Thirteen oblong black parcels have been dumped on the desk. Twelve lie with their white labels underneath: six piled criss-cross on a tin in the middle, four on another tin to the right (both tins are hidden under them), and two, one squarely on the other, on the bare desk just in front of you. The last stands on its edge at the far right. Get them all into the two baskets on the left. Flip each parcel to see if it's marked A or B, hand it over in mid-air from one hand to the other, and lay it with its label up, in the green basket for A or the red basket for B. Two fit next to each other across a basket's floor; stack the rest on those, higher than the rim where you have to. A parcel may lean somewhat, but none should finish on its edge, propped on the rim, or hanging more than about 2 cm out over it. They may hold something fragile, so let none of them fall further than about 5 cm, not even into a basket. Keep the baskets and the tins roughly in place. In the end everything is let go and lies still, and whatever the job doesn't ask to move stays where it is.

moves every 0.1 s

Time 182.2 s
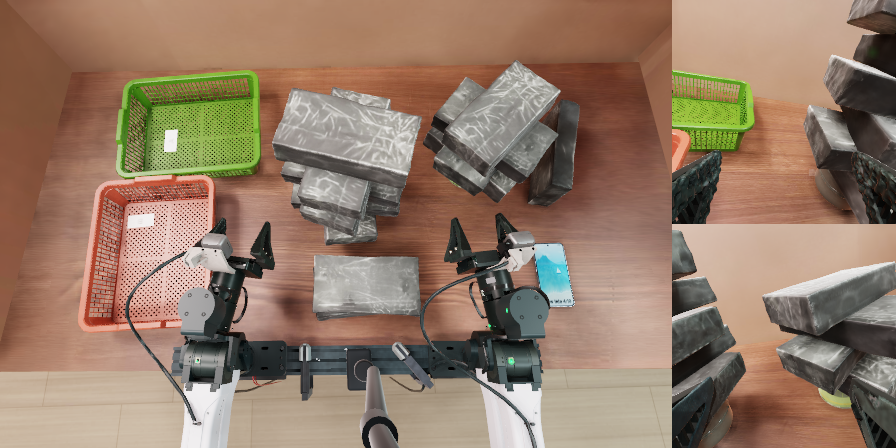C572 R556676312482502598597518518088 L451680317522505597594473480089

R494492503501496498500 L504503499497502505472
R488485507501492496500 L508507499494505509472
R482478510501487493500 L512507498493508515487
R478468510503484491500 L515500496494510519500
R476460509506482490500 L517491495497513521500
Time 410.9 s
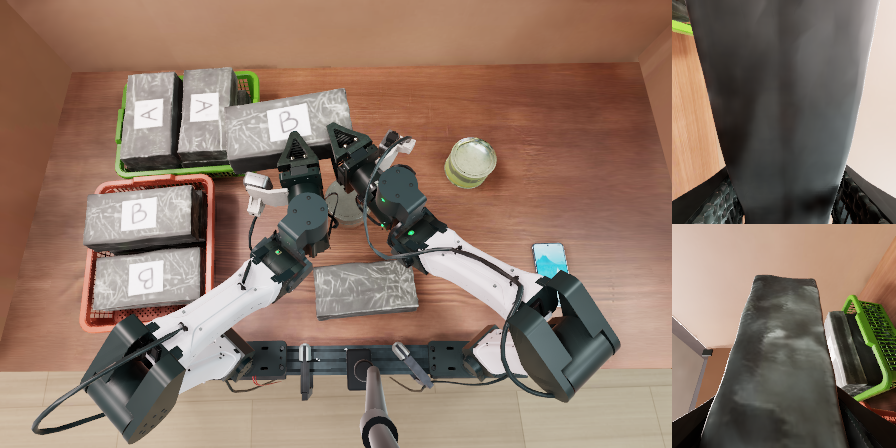C572 R490655345440499580503600503049 L475658347483504598497400503048

R497498497 L497498501
R497498497 L497498501
R497498497 L497498501
R497499497 L497499500
R497499497 L497499500
R497499497 L497499500
R497499497 L498499500
R497499497 L498499500
R497499497 L497499500
R497499497500498500540 L498499500
R497499497500498500540 L498500500
R498501498500499499531
R505510504498503498500 L505497497
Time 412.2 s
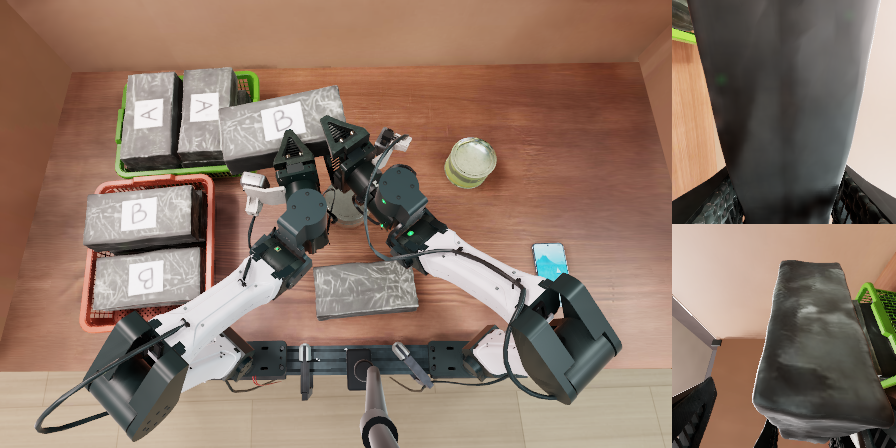C572 R487652343436495577499600506087 L472659348479504598496400504048

R507513506497504497500 L506496497500503501490
R507513506497504497500 L505496497500503501490
R507512505498504497500 L504496497
R512510495499503498500 L498495496
R518511485498503498500 L491496495
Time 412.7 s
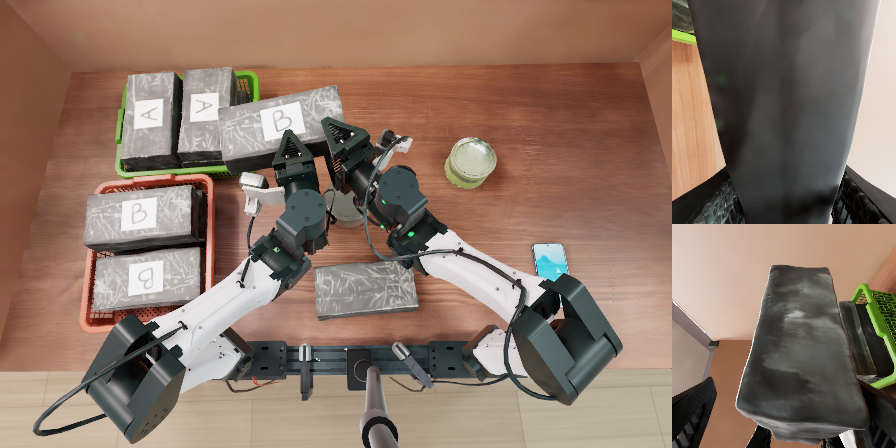C572 R488653342437497577501600504088 L472657347479504598495400503048

R526514475499501496461 L480498494
R530513470501499494461 L471503493498502502490
R522515478500499494482 L475510495497501502490
R520528481500496489460 L470505493
R522533481501493485460 L470509492496503502490
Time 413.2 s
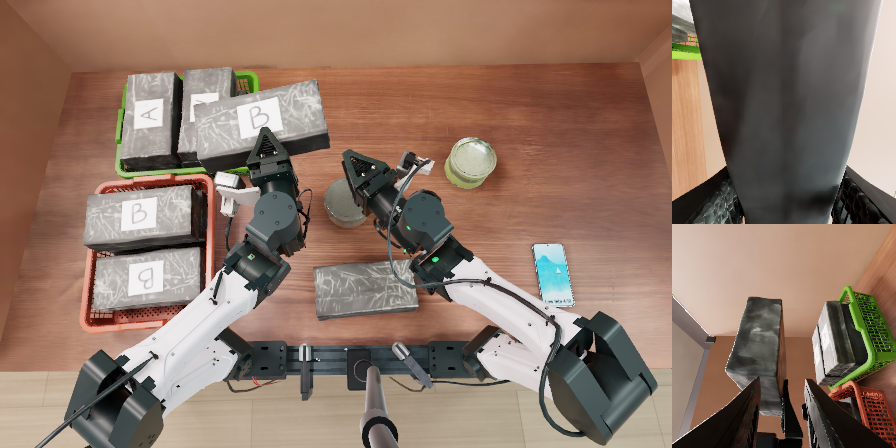C572 R498657332436500577506600505018 L462652345479502598494400501048

R522531480502492485473 L469512492495503503490
R519528477504489484491 L470507492496504502490
R519530475505487483500 L469508492495505502490
R517530477504488484500 L473510493495505503490
R515529476505486484500 L474507493495506502490
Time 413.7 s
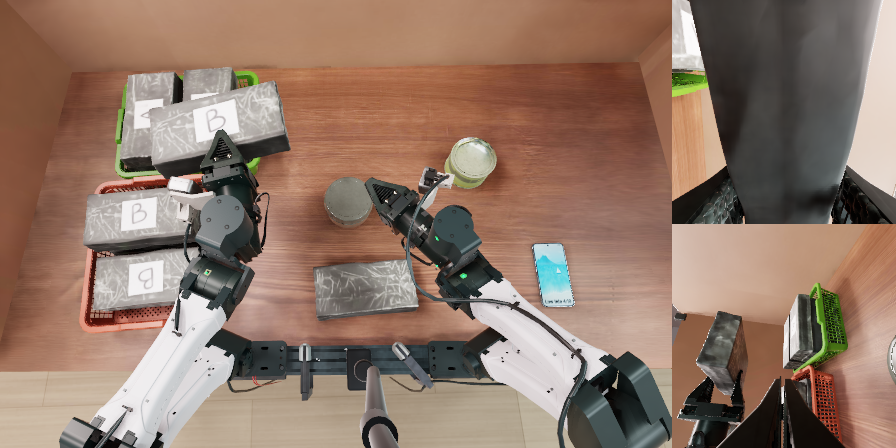C572 R507666325430511570524597509000 L445648341478504597493400503048

R516530475506485483500 L473508493494506503490
R515528477505486484500 L476506494495506502490
R514528476506485484500 L477498493497507501490
R514528475507484484500 L476494492497508501490
R512526477507485486500 L479490494499507501490
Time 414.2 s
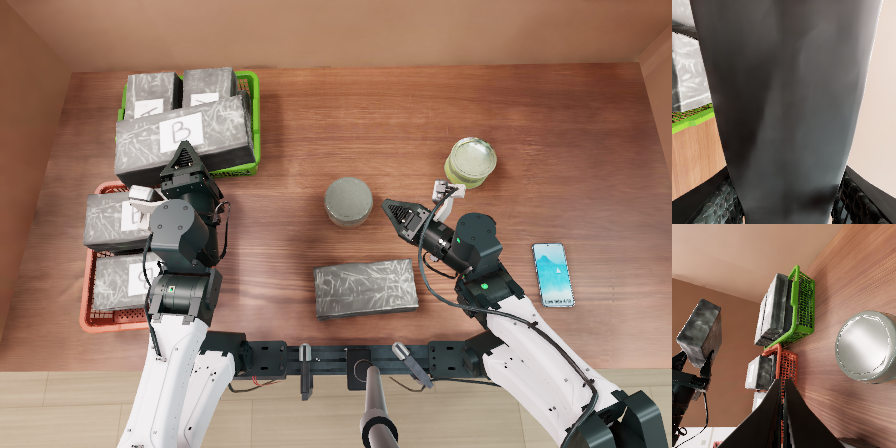C572 R515676317424522561540590517000 L430650337477512597494401511048

R512525476508483485500 L480482493501508501490
R514527475508482484500 L478482491500508501490
R511523478508484487500 L482486492500508501490
R510521477510482487500 L484484491500509501490
R512524475510481486500 L481485489499509501490
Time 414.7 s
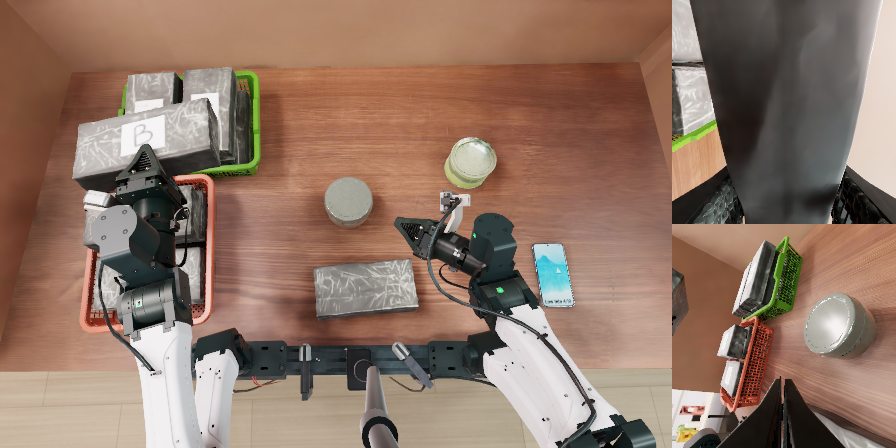C572 R521685310421534550552580528000 L417646333478514597492401513048

R509519480509484489500 L485487491500508501490
R508515481511482489500 L486487490500509502490
R510518479511481489500 L483492487498510501490
R508510485512484491500 L486494489498508501490
R506504489515483492500 L487495487499510501490
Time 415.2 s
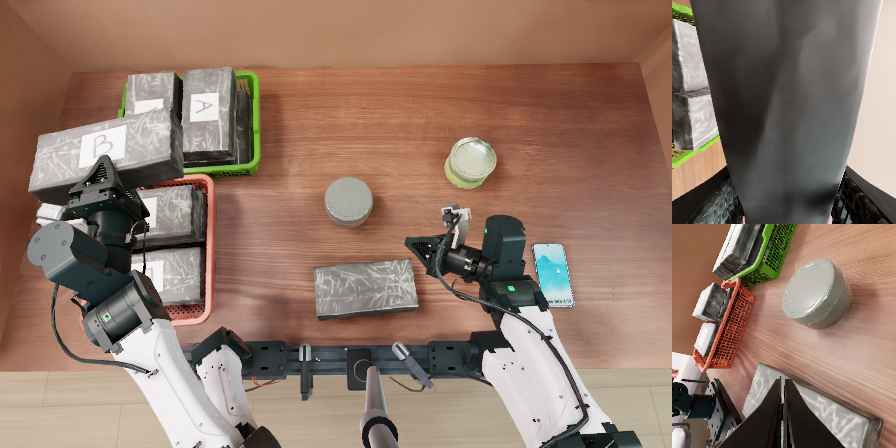C572 R526693303419544539558570542000 L405642326479516596491401515048

R507504489514482491500 L486497483499510501490
R506502492513485493500 L487499485499509501490
R506500494515484494500 L491504483499510502490
R507502493515483493500 L491508478498511502490
R506501495514485494500 L492509480498509502490
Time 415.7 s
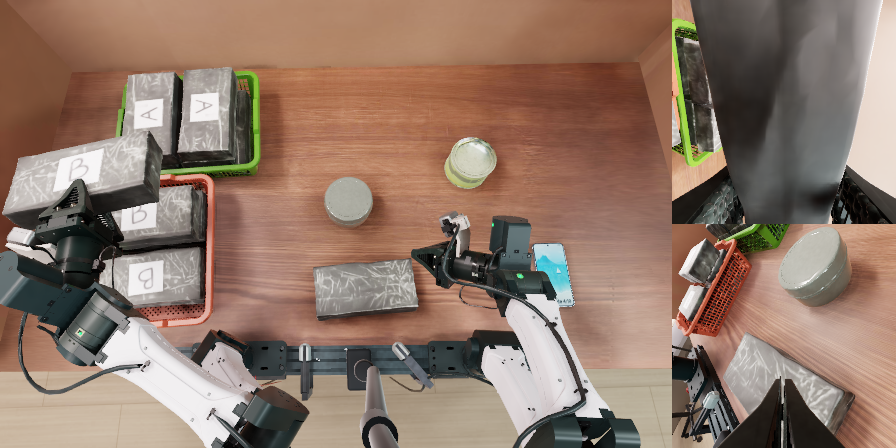C572 R530698298419552528558560555000 L395645317481521596489402519048

R506501495515484494500 L496512481500510503490
R507502494514483494500 L498516478500510504490
R506501497514485495500 L498518480500509503490
R507502497517483494500 L500524481500509502490
R508505494516481493500 L502529480500509502490
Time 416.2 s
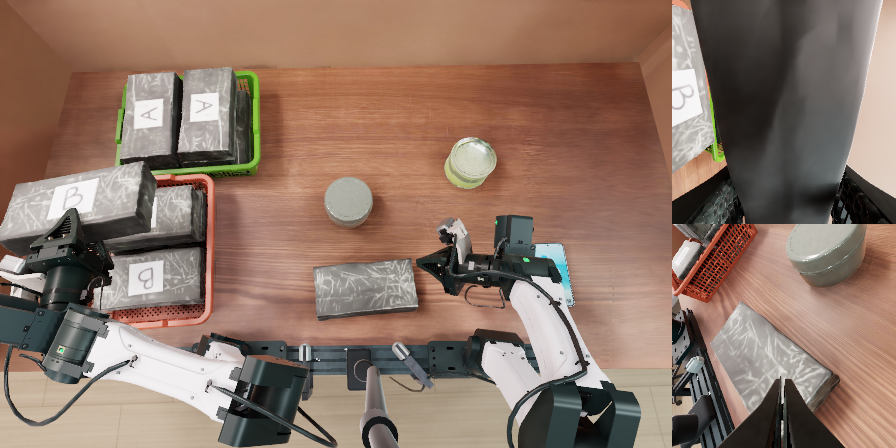C572 R534702293420558517552550570000 L392652307483524596490403523048

R507503497514484494500 L503525485501508502490
R509505498516483492500 L503527486502508503490
R510507496516481491500 L505532485502508502490
R511509495516479490500 L504537483502507501490
R512510495517477489500 L504535484503507503490
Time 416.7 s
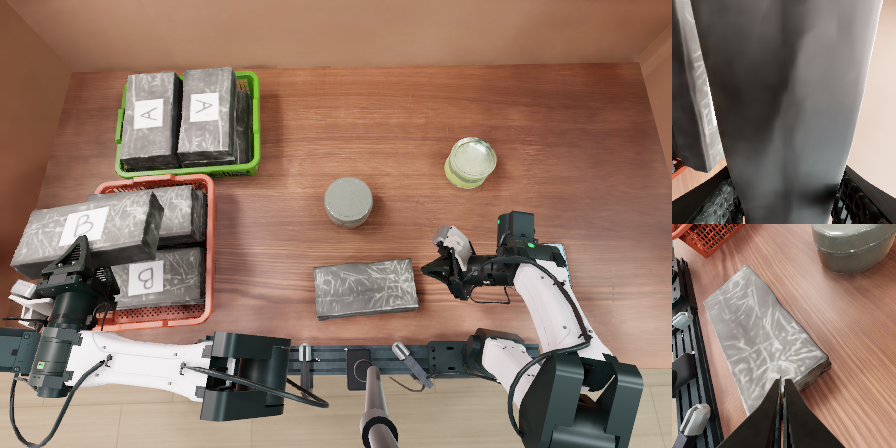C572 R537705290424565508538534586000 L391663299487528595488404527048

R511509496517476489500 L505531486504507505490
R511509496517476489500 L505530487505506506490
R510508496516476490500 L505529488505505506490
R508508495515475491500 L505529488505505505490
R506506497513477492500 L505527489506504505490
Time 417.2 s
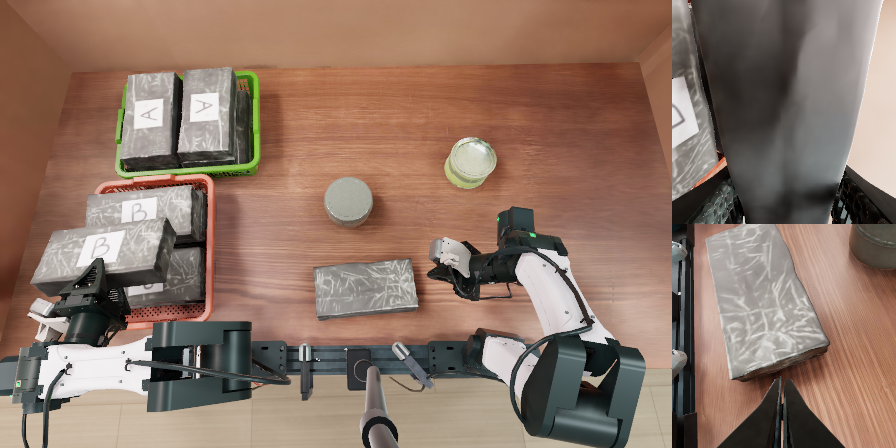C572 R542709288433575500515514598000 L392675292491531595489405530048

R505504498511479493500 L504524491506503506490
R503503498508482494500 L504519493506502505490
R501503498506487496500 L505513496506501503490
R500502498504489497500 L505512496506500501490
R500501498503491498500 L505512497506499499490
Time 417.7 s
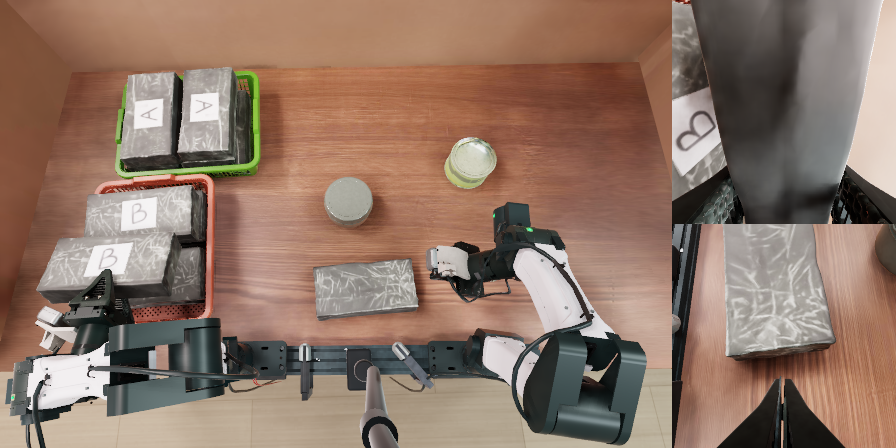C572 R544710288440580495497503600000 L391681289492530595498405530048

R499500499503492499500 L505513497506499497490
R499500498502492499500 L506512498506499496490
R499500498502493499500 L506512498506499496490
R499500499502493499500 L506512498506498496490
R498500499501494500500 L506509499505498496490
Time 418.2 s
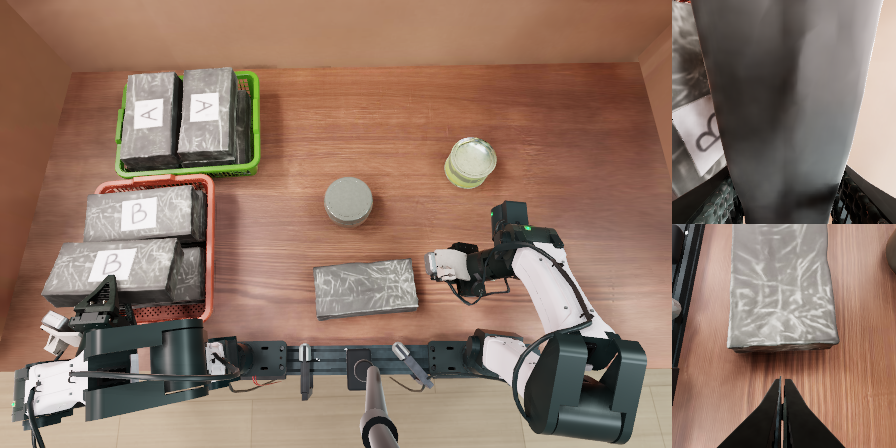C572 R544711287443582494489500599000 L391684287493530595500405530048

R498499499500496500500 L506506500505498496490
R498499499 L506504501506498495490
R498499499 L506504501506497494490
R498499499 L505503501506497494490
R498500500 L505503501506497494490
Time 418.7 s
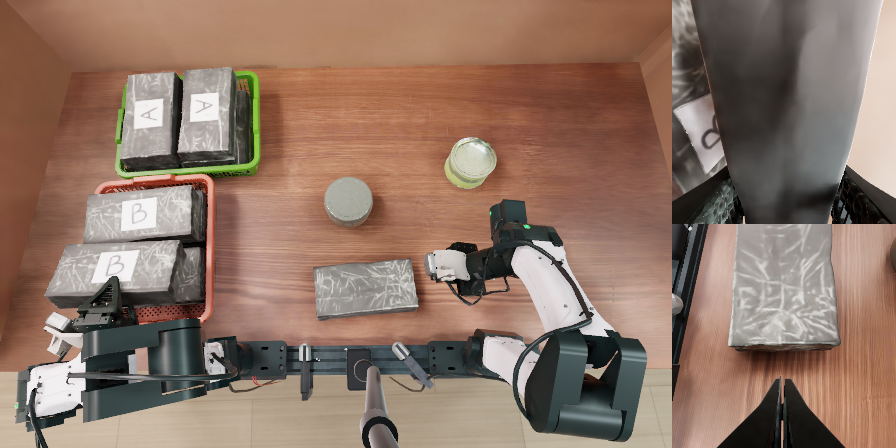C572 R544711287444582493487500599000 L392685287493530595499405530048

R498500500 L503501502506498496490
L502499502505498498490
L500498501503499499490
L500498501
hold
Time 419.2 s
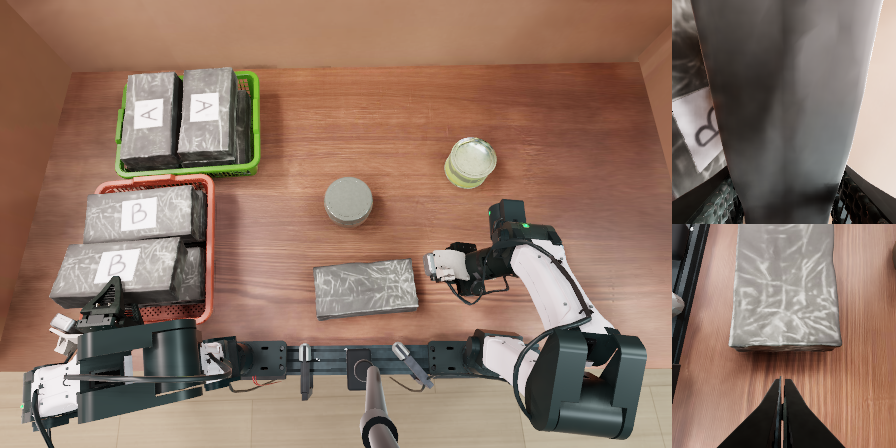C572 R544711287444582492486500599000 L393685288493526596495403526048

hold
hold
hold
L504508501500499500490
L507516503500498501490
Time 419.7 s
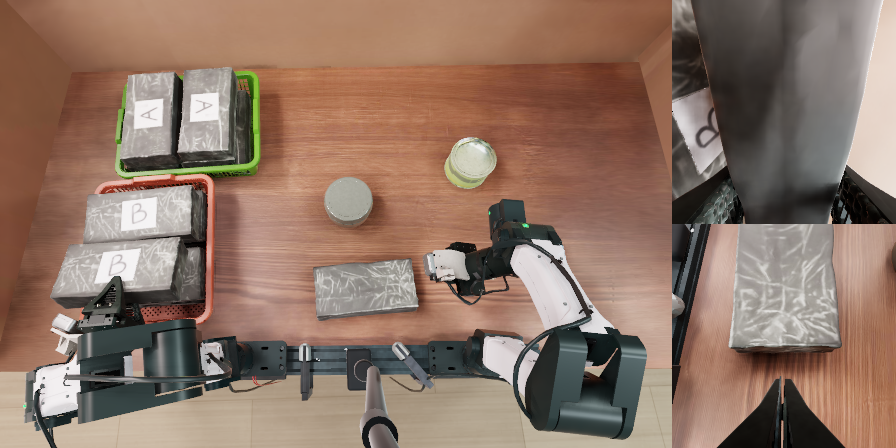C572 R544711287443582492486500599000 L393687288492525596496403525048

L508520503
L506517503
L503511502499499498490
L502506502
L502501503496499498525
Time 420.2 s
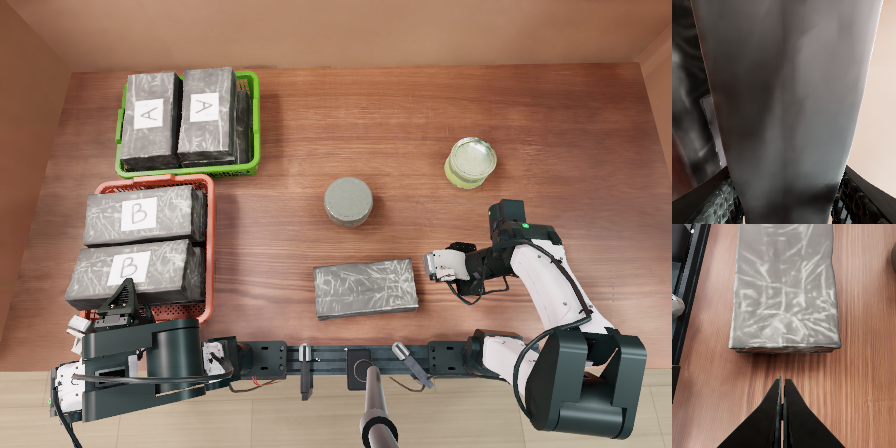C572 R544711287443582492486500599000 L394693288489526596496403526049

L501498503492500498525
L503497504488500497537
L502502502484500495518
L501507499480499494508
L499510495477499494500
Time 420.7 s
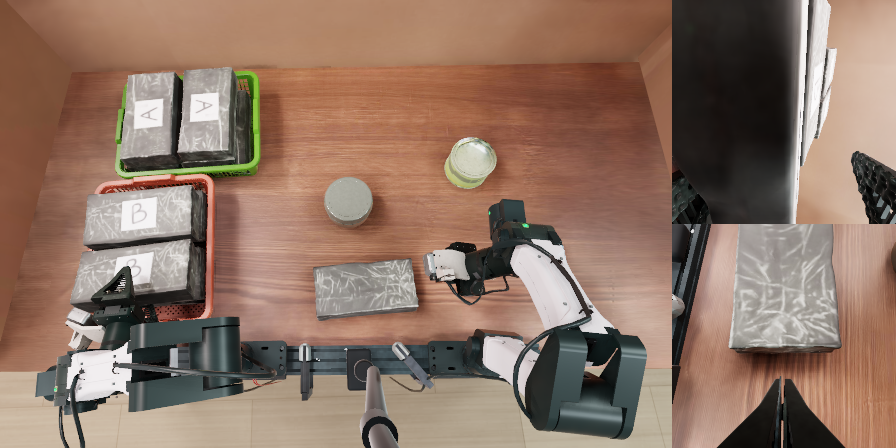C572 R544711287443582492486500599000 L396693290491538592495407538088

L497510491477499496500
L494508489477499498500
L494505487480499500500
L494503487484499501500
L494500486488499502500
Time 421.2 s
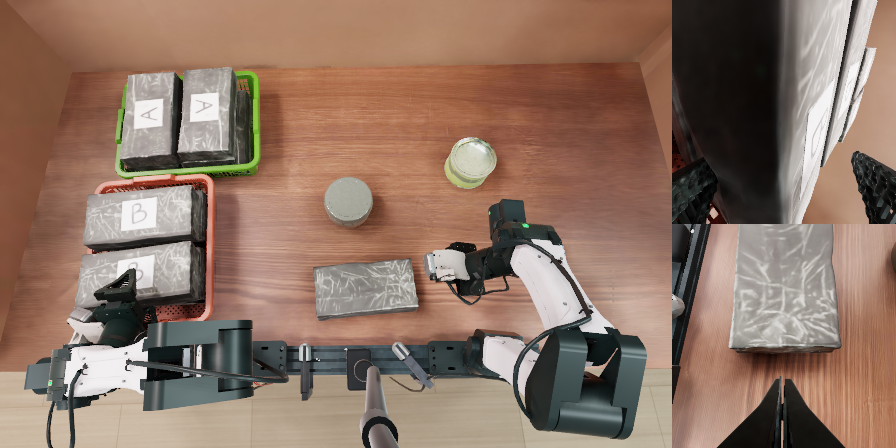C572 R544711287443582492486500599000 L397697287493555583490416554088

L494497485491499503500
L493491480493500505500
L492487476493501506500
L491477475493503508500
L493470475493504509500
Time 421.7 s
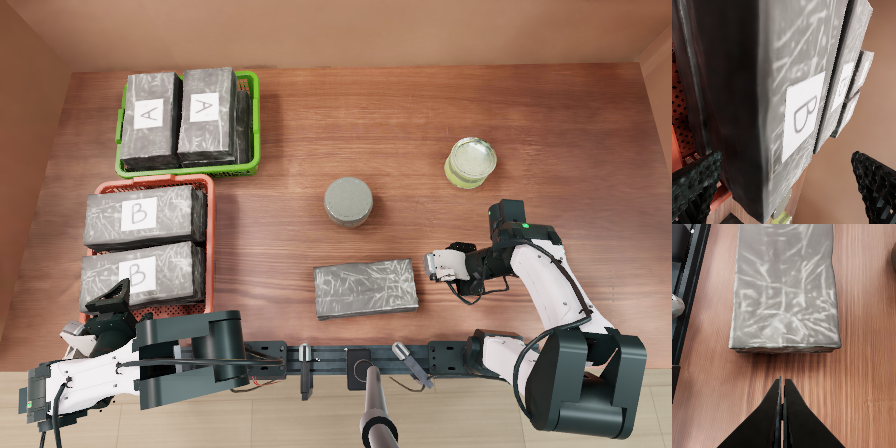C572 R544711287443582492486500599000 L398690280493556583484417554088

L495468483492509512460
L499470491491513513460
L499482494492511511463
L498494494492508508481
L498500494493505505491
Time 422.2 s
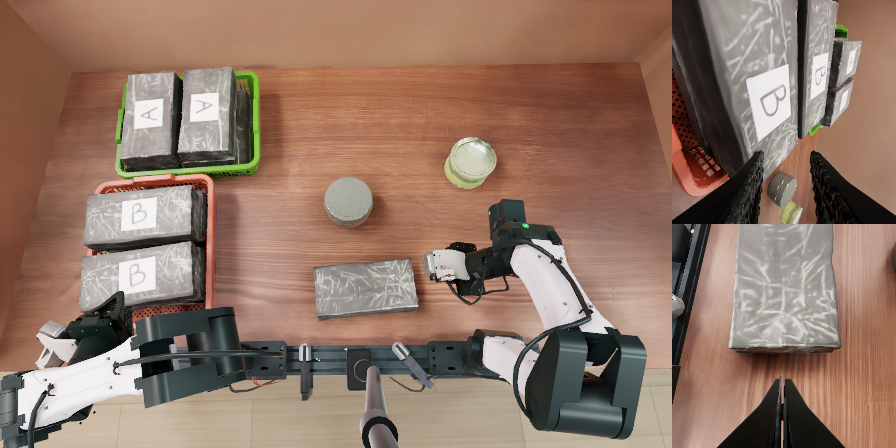C572 R544711287443582492486500599000 L398681279494556582496417556031

L498501494493504503500
L498500494494503502500
L498501495494503502500
L499501496495502501500
L500501497497501501500
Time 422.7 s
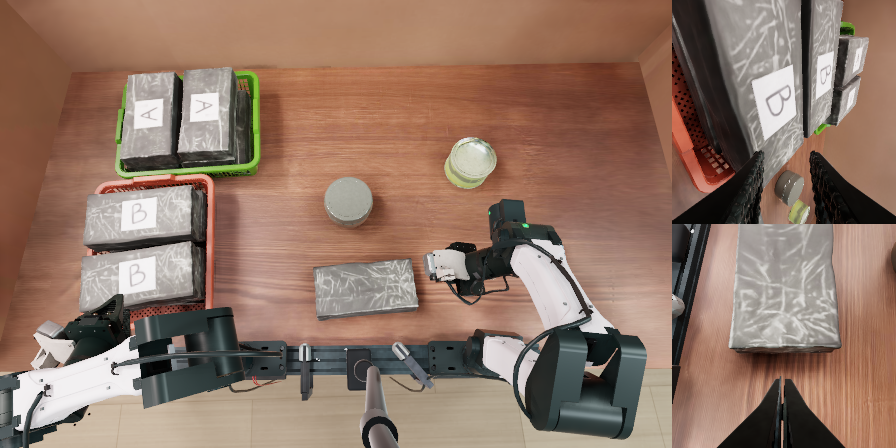C572 R544711287443582492486500599000 L397681277495560580499420560030

hold
hold
hold
hold
hold
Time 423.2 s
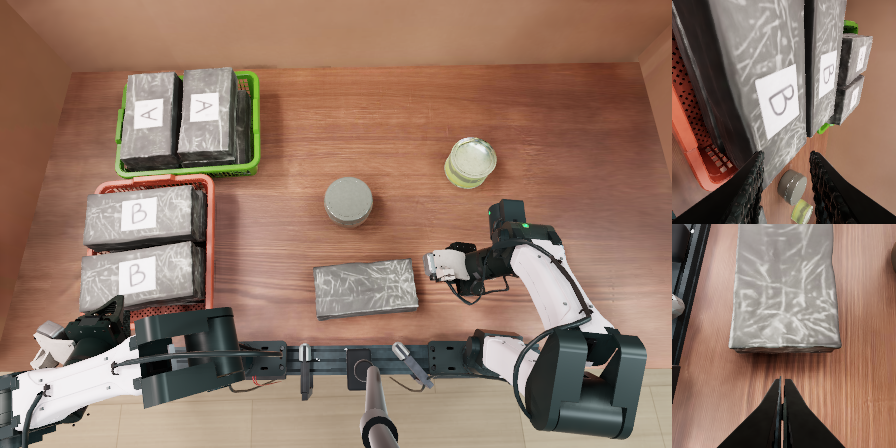C572 R544711287443582492486500599000 L397681277495561579500421561030

L505495508499508503470
L511491516498515506470
L515490520497520508492
L517491520497522510500
L519492519498522510500
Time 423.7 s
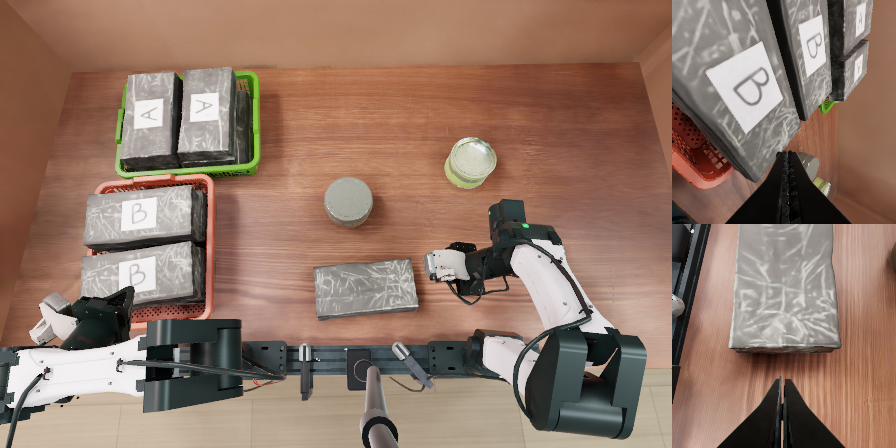C572 R544711287443582492486500599000 L403678284509563577520423560000

L520493518498522511500
L520494517499522511500
L521494516499522511500
L522496515499523511500
L522497514500523511500
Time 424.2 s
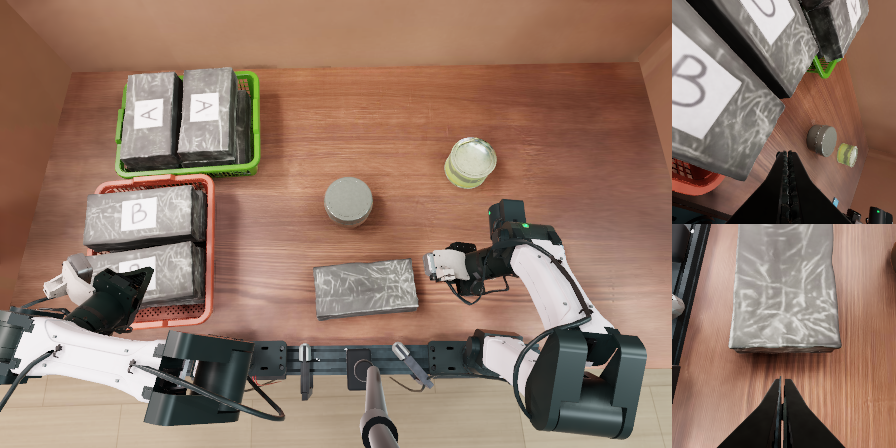C572 R544711287443582492486500599000 L413676291526566571548428549000

L523498512501522511500
L523499511501522511500
L523500510502522511500
L523501509502523511500
L523503508503523511500
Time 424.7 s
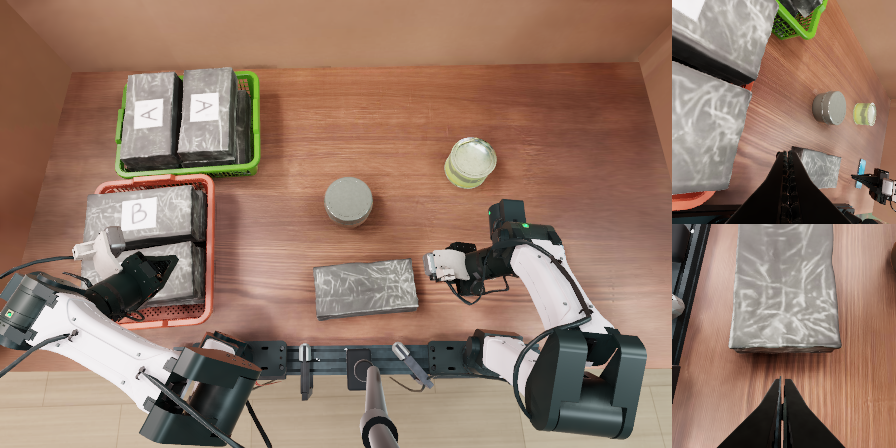C572 R544711287443582492486500599000 L424676295540568561570434528000

L523504508503523512500
L523505507504522511500
L525508505504522510500
L526511503504522509500
L527514501503522508500
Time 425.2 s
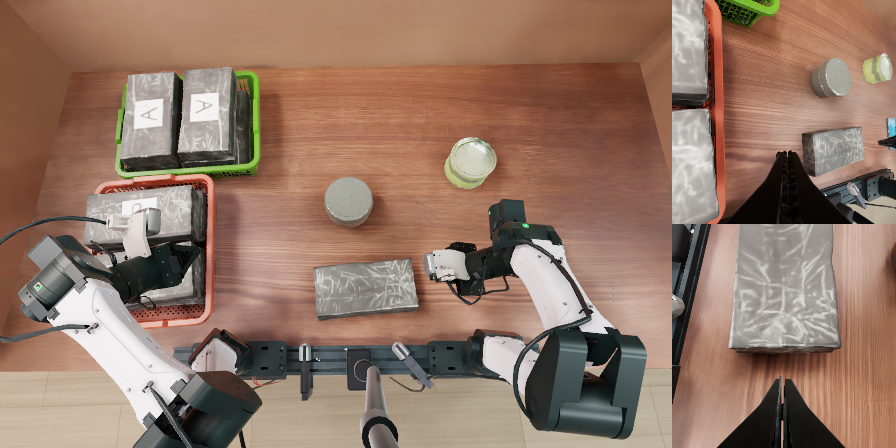C572 R544711287443582492486500599000 L434677299547571552584446498000

L528518498502522507500
L528519497502523507500
L528521496503523507500
L527521495503523507500
L527523493503522506500
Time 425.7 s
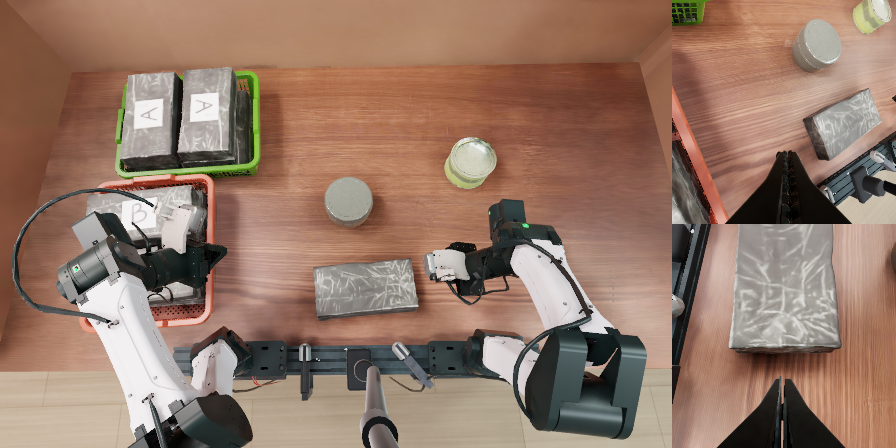C572 R544711287443582492486500599000 L446681299554574539584457466000

L527524492504522506500
L527525490504522506500
L527525489504523506500
L526527488504523506500
L525529487505522505500
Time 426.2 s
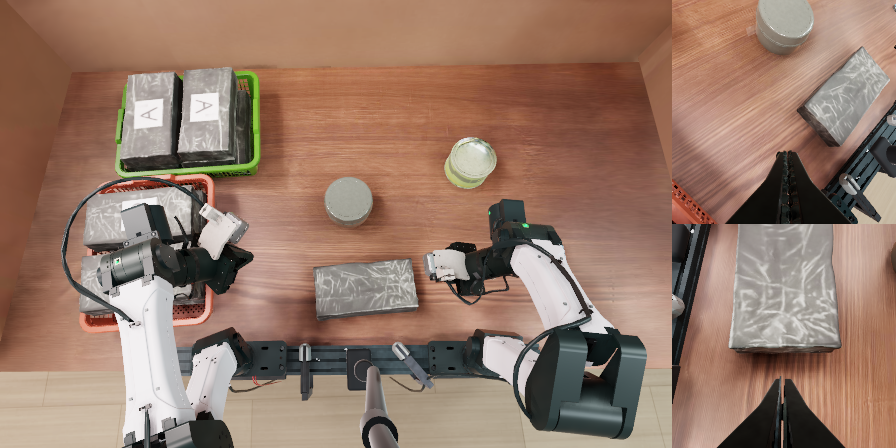C572 R544711287443582492486500599000 L457689296558576528571469436000

L524530485505522505500
L524530484505522505500
L523531483505523505500
L522533482505522505500
L522534480505522505500
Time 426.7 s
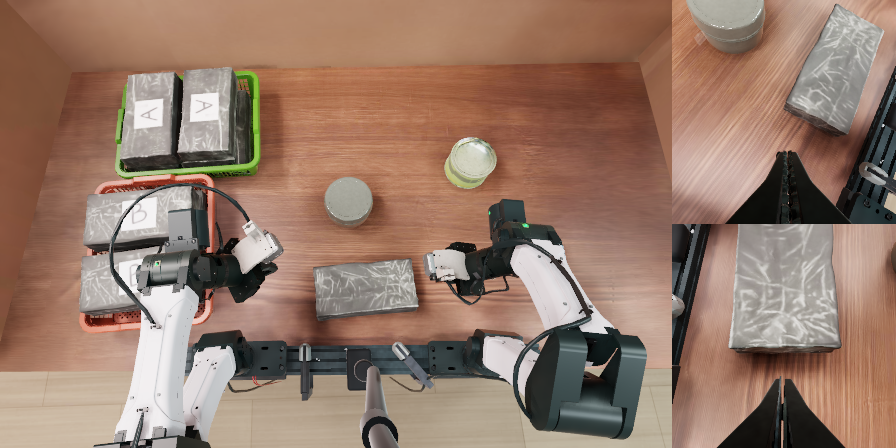C572 R544711287443582492486500599000 L467698292560578517547482414000

L521535479505522504500
L513527483502515503500
L510525484501513503500
L509525485502512503500
L509526483501512502500
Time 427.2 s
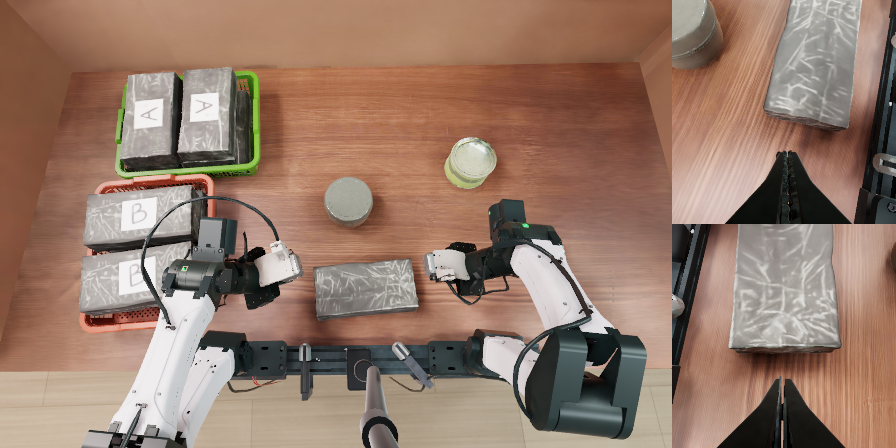C572 R544711287443582492486500599000 L473706288560579510527491404000

L507523484500509502500
L506520486501508502500
L504519487500507501500
L503518488499506501500
L503517488499506501500
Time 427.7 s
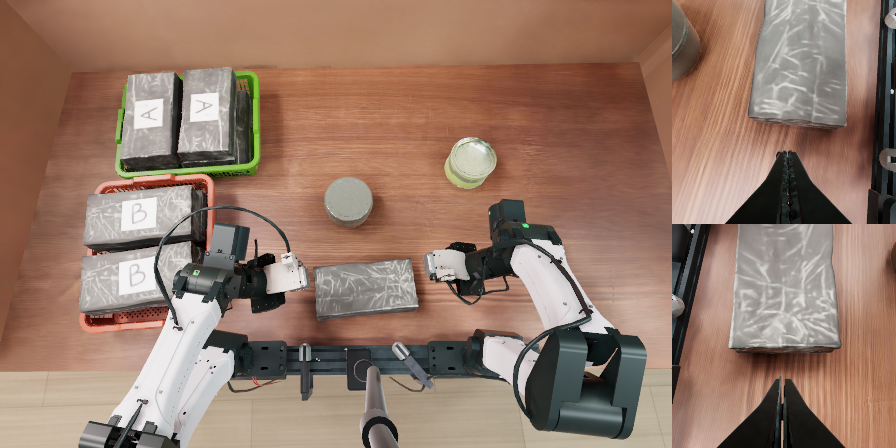C572 R544711287443582492486500599000 L476710285560579507516496401000

L504518487499506501500
L503519487499505502500
L502517488498504502500
L500514489497502501500
L499512491497501501500
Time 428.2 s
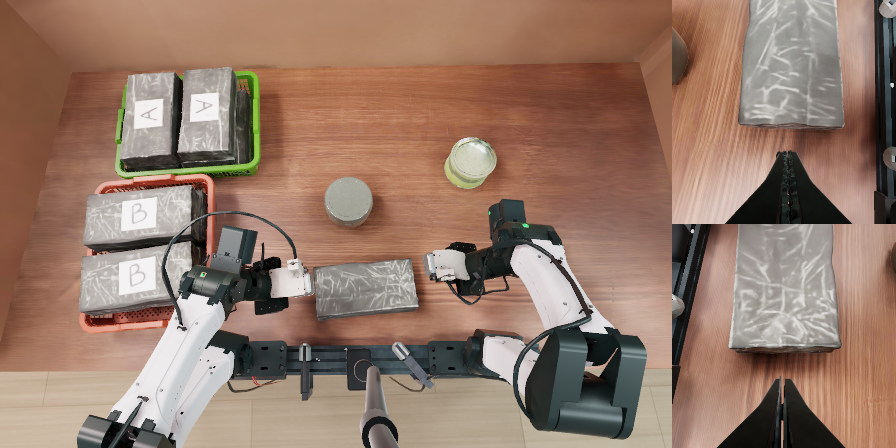C572 R544711287443582492486500599000 L477712284560580505510499401000

L498512491497500501500
L498512491496500501500
L498512491496500501500
L499508493
L500504496
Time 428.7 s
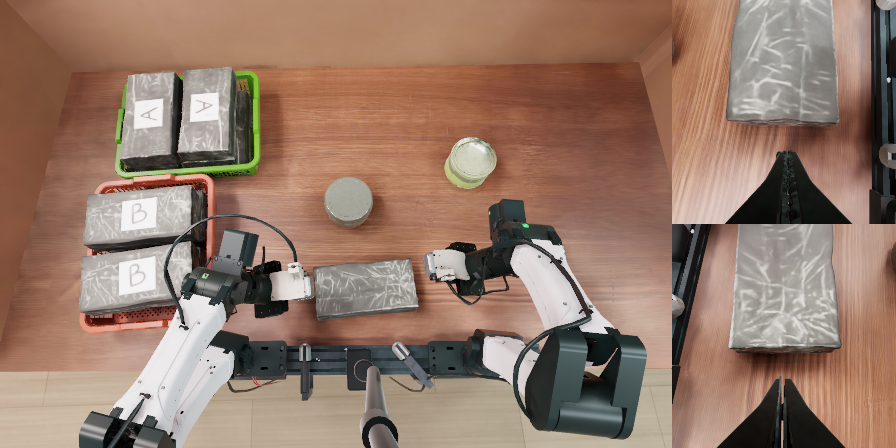C572 R544711287443582492486500599000 L477714282559581503510496401000

L500502498
hold
hold
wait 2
R499508500 L501508501
R498517501 L502517501
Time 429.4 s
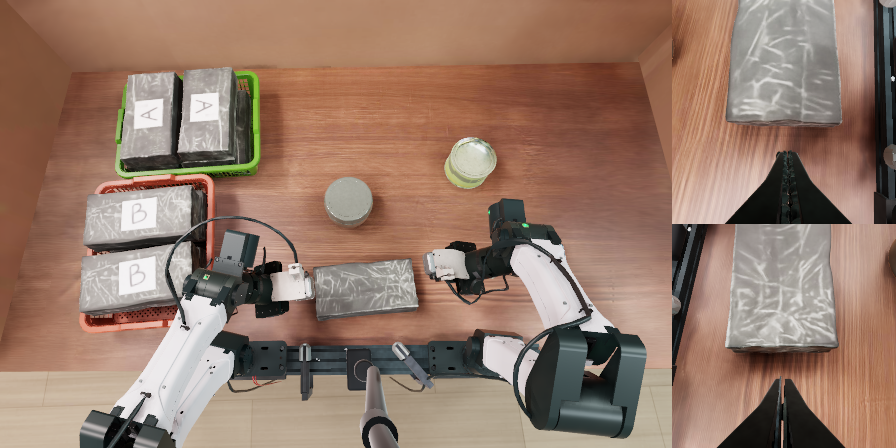C572 R544711289443582494486498599000 L477716283560580504510498400000

R496526498 L503525499
R495530491495500501500 L503527498
R496523488495501501500 L502520497497499500500
R494518488495501501500 L504516497497498500500
R492516490496501501500 L507513499
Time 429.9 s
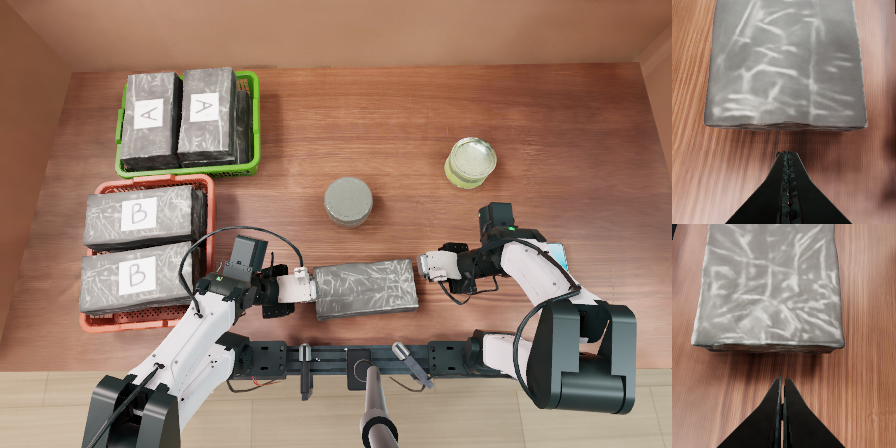C572 R542720290444582495484496599000 L479725283560580504509498400000

R492514490495501501500 L506511498497498500500
R491511488494502501500 L505509498496498501500
R491508489495502501500 L506505499497498501500
R490507489495502501500 L507504500
R493506489495503501500 L505503500
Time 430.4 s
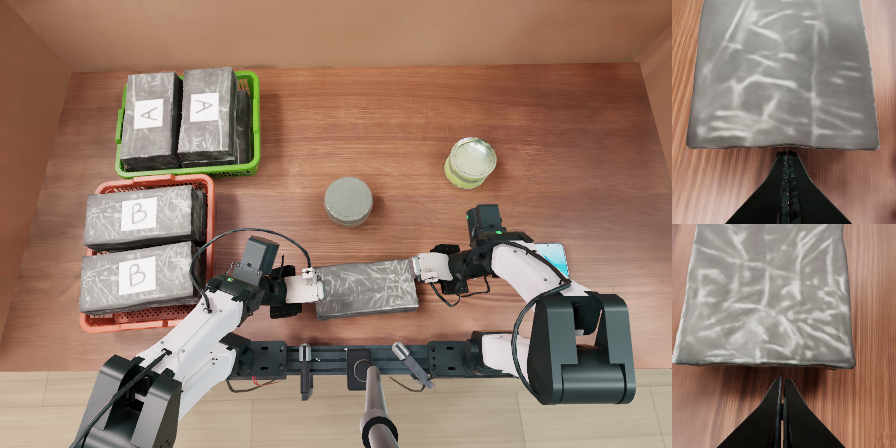C572 R539723290444583494484496599000 L482728283560580503509498400000

R493505489495503501500 L505503500498498501500
R492504489495502501500 L506502500
R491503490496502501500 L506502500
R492502489496501502500 L506500500
R493500488496501503500 L506497499498499497500
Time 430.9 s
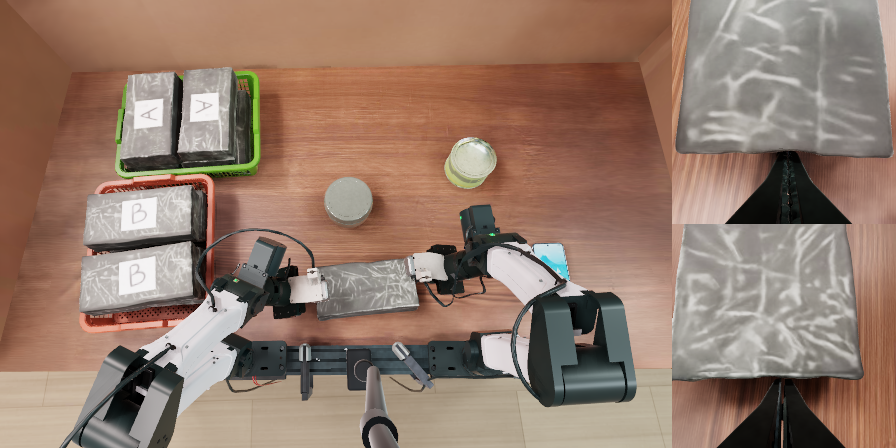C572 R538724290446584494485498599000 L482730283556582504511497401000

R493499488496501504500 L506496500499500496500
R493499488497500505500 L507495500499500496500
R493499489497500505500 L507495500499501496500
R493499488497500505500 L507495500499501496500
R493499490497500505500 L507495500499501496500
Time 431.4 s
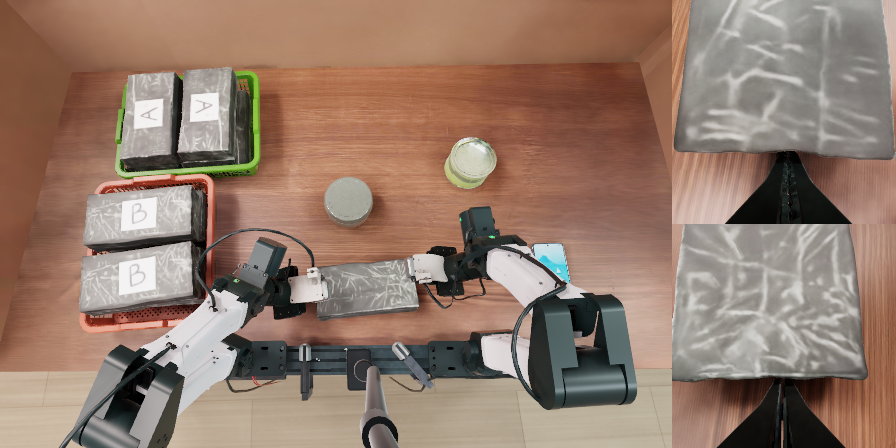C572 R538725289447584494486498599000 L482730283556583504512497401000

R493498493498500505500 L506495500500501496500
R493497494498500505500 L506494500500502496500
R493497493498499505500 L506494500500502496500
R493497494498499505500 L506494500500502496500
R493497495498499505500 L506494500500501496500
R493497495498499505500 L506494500500501496500
R493497495498499505500 L506494500500502496500
R493497495498499505500 L506494500500502496500
R493497495498499505500 L506494500500502496500
R493497495498499505500 L506494500500502496500
R493497495498499505500 L506494500500501496500
R493490495498500505500 L506487501500502496500
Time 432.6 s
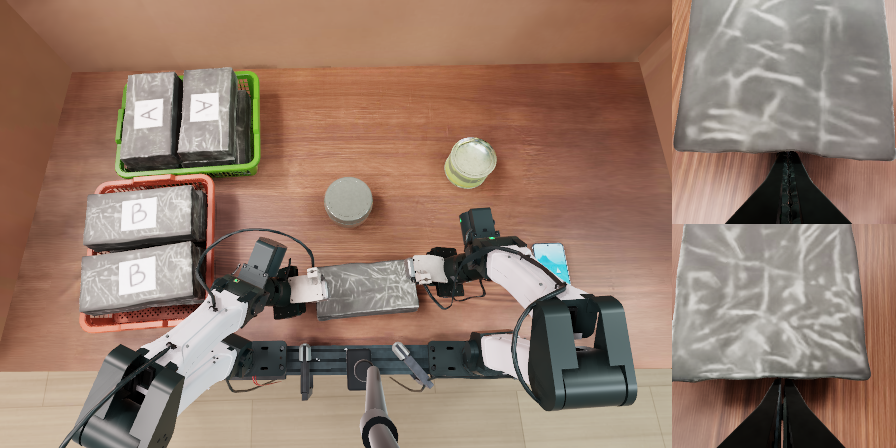C572 R538725288447584493487499599000 L482730282556583504512496401000

R494482495498500505500 L505480502500503496500
R494472500500501505500 L505469508501504496500
R495466510503503503500 L507457520505504495500
R495459523505504502500 L507449533508504495500
R494455529505504502500 L506445540509505494500
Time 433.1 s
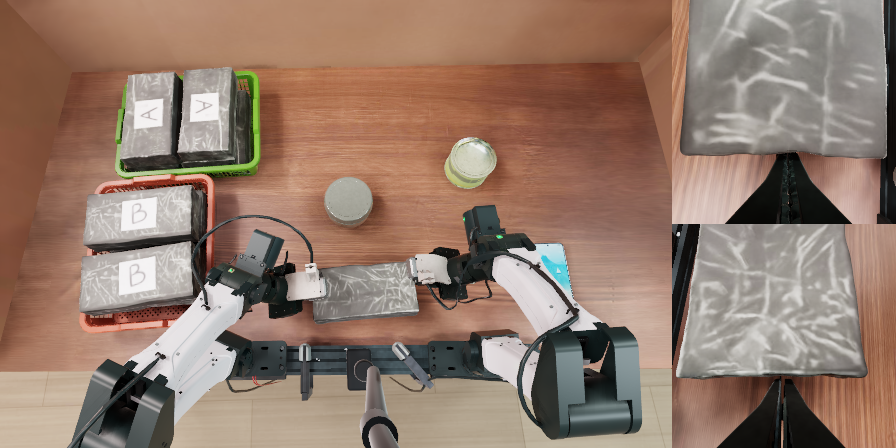C572 R537715287444583491489503599000 L481722282554584496510489401000

R493457534504505502500 L505447547509506493500
R492460537504505502500 L505451549508507493500
R492466539503504502500 L504457549507508493500
R491472539501504502500 L504462549507509493500
R493481530501503502500 L505470537507508492500
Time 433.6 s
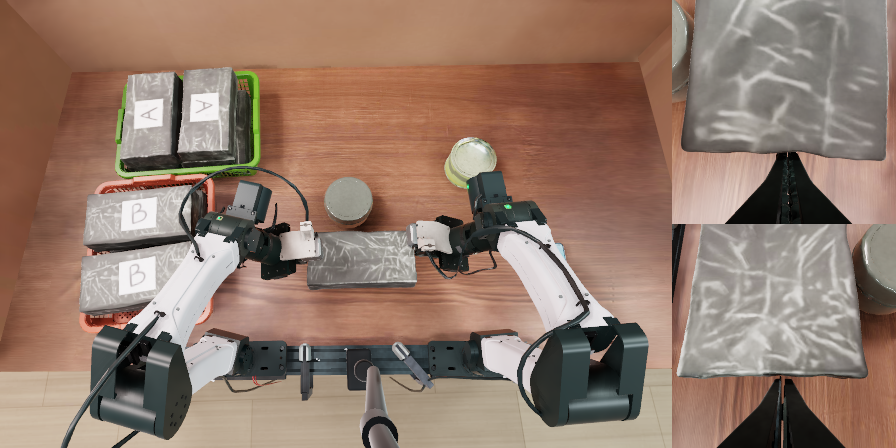C572 R535703300444583497494500600000 L479709299554584496507491401000

R492483530501503502500 L505474538506507492500
R491484534501503502500 L504475539505507493500
R492485531501503502500 L504477537505506493500
R491487533501503502500 L504479538505506493500
R490488536502503502500 L503481540504507493500
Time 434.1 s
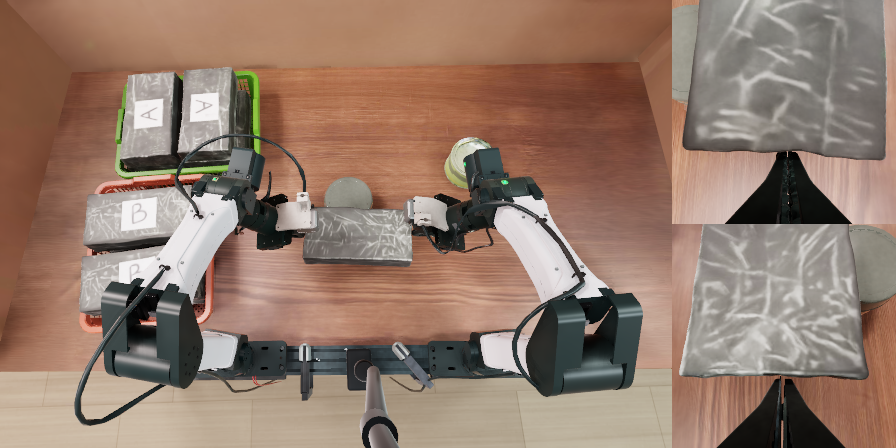C572 R534700310444583498499502600000 L477706312554584494502492400000

R491489533502502501500 L504484536504506493500
R491492534502502501500 L504486537504506493500
R491494539503502501500 L503488539503506493500
R492495535503502502500 L504489535503505493500
R491499535503503502500 L504494535504506493500
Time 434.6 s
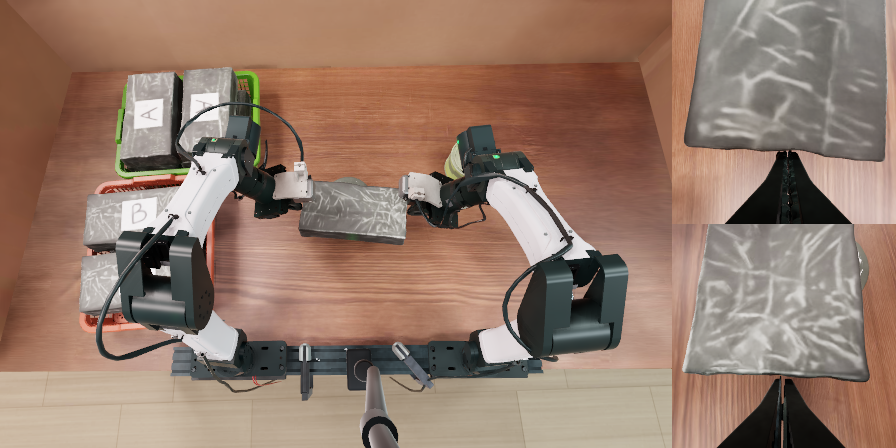C572 R532700321444583499502503600000 L476706327554584493497493400000

R490502537503503501500 L503497537503506493500
R491501533503502501500 L503497531503505493500
R492505528503502501500 L504501525502505494500
R493508527503502501500 L505503523502505494500
R493509523503502501500 L505505519502505494500
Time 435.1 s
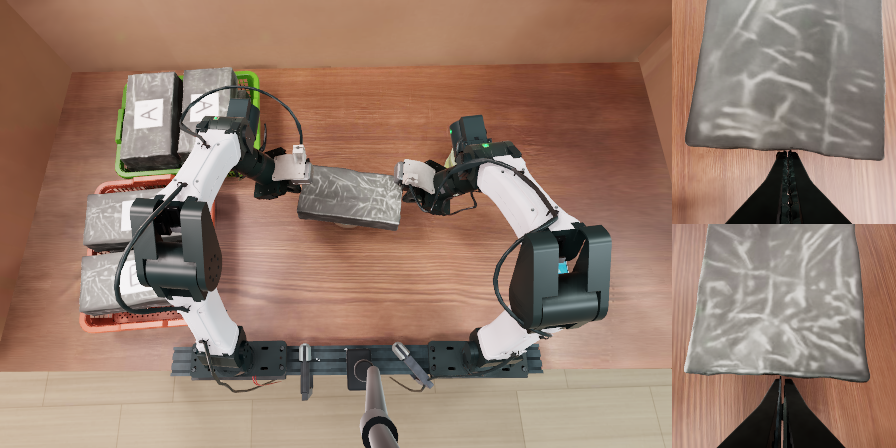C572 R530705330444582502506502600000 L475710338555583492493494400000

R494508517 L505506512501504494500
R494504512 L506502507502503495500
R495505508 L506501505502503495500
R500504506 L502500504501503495500
R505504504 L498500502500503496500
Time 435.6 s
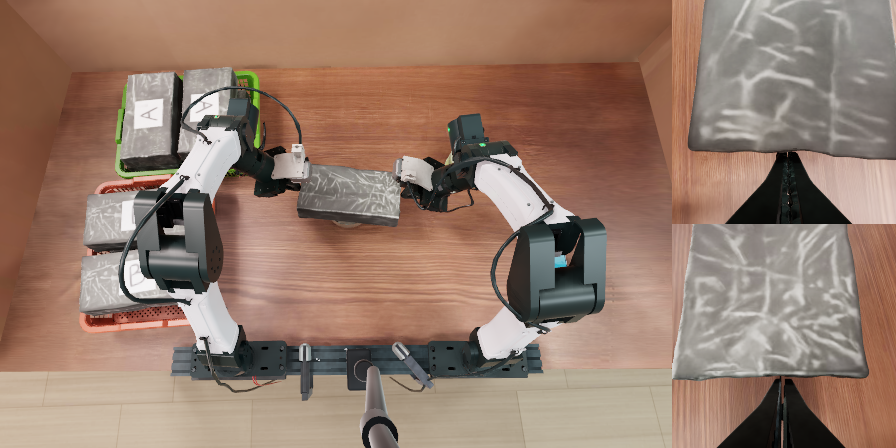C572 R530707333443582504507500600000 L475712340557582492492496400000

R512502503 L490497503500502496500
R520500502 L483494505500502497500
R521500495498504502540 L482481498501501498540
R523501491497509503540 L482471493503501500540
R520502489497509502540 L485470493504501501540
